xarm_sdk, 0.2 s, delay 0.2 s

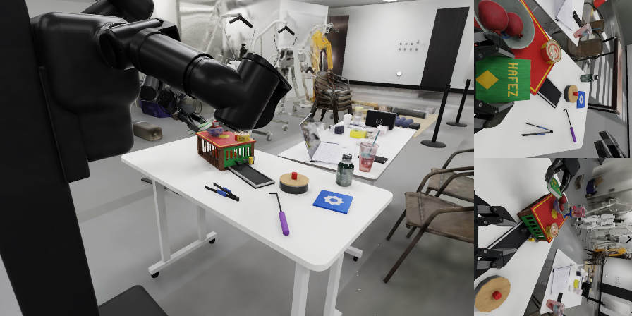R 410 -146 260, 71 49 -51, 57 -82 1, 38. L 478 162 194, 36 -69 -63, -91 -42 -7, 70. Camera -326 -869 542, 66 66 -36, 70 -71 0
right.set_servo_cartesian([410.5, -146.2, 260.4, 179.2, -59.5, 35.2])
right.set_gripper_position(307)
left.set_servo_cartesian([478.4, 162.0, 194.3, -174.1, -50.5, -70.0])
left.set_gripper_position(559)

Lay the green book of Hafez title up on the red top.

right.set_servo_cartesian([410.7, -146.3, 260.5, 179.2, -59.5, 35.2])
right.set_gripper_position(308)
left.set_servo_cartesian([453.0, 120.0, 195.7, -173.5, -43.1, -86.6])
left.set_gripper_position(230)
